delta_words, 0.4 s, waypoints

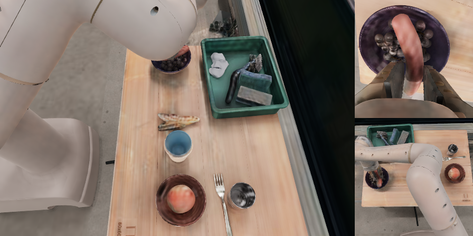R -27 658 608, -27 96 -8, 29 0 -96, 31. Camera 754, 0 89 45, 100 0 0

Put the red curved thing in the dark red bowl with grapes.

R right 2 down 12 away 3 tipaway 0 open 19
